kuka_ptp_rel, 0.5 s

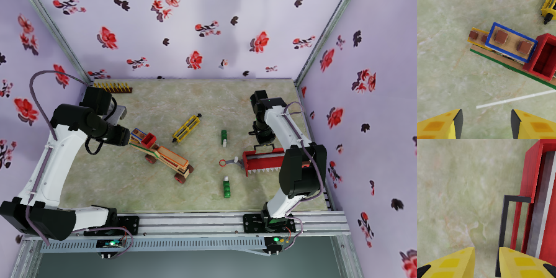R joints 8 97 78 -69 14 86, 316 -299 118, 7 -23 -97, -98 -20 -2, 20. L joints -11 77 84 -80 1 1, 261 251 229, 29 -7 -95, -20 -98 1, 40. Camera -121 -44 912, 48 -3 -88, -2 -100 2

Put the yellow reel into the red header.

R: PTP_REL {A1 3.03, A2 1.57, A3 1.84, A4 2.69, A5 -1.92, A6 -17.98}
R: GRIP(59.3)
L: GRIP(39.7)
